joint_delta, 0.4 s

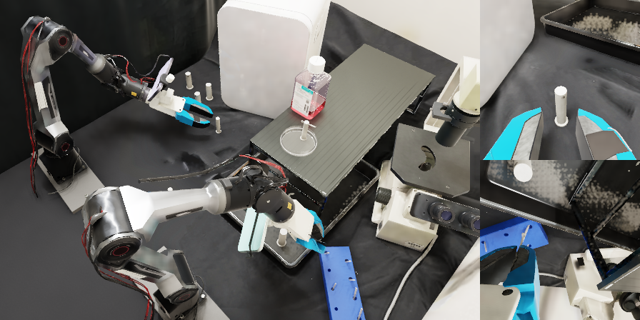R joints -19 70 -45 -12 40 7, 297 -422 103, 45 -29 -85, 83 48 27, 2. L joints 16 107 -36 79 -57 110, 410 101 53, 54 -72 -43, -80 -60 -2, 31. Camera -108 -562 904, 44 44 -79, 71 -71 0

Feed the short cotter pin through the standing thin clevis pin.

R616425569507464682498 L526432519566489494501
